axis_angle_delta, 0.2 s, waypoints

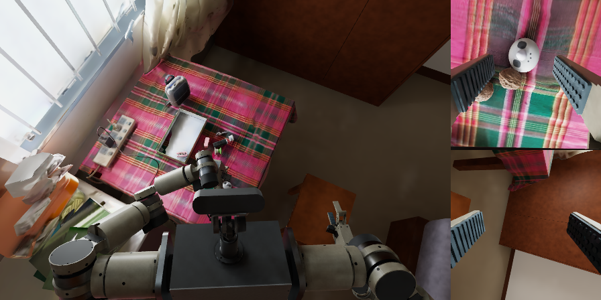R 212 -448 96, 92 0 -39, 39 1 92, 76. L 340 -2 54, -7 -23 -97, -96 29 0, 58. Camera 44 17 1248, 36 -2 -93, -4 -100 1

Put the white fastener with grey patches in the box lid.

left position: -0.1 -0.3 -0.9; rotation: -0.39 0.10 -0.92 0.3; gripper: 5.8
